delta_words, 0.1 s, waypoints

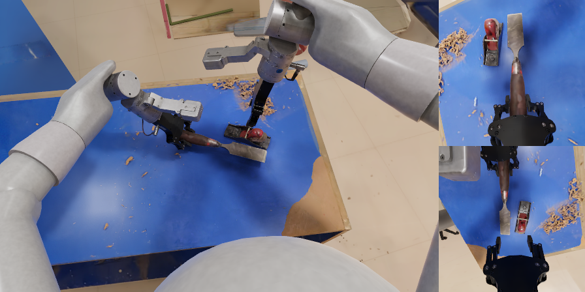R 83 594 405, -17 98 -5, 18 8 98, 59. L -91 725 406, 53 84 -2, -21 11 -97, 35. Camera 779, 0 89 46, 100 0 0

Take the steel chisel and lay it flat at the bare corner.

R right 0 tipaway 0 open 1 L right 0 tipaway 1 close 35
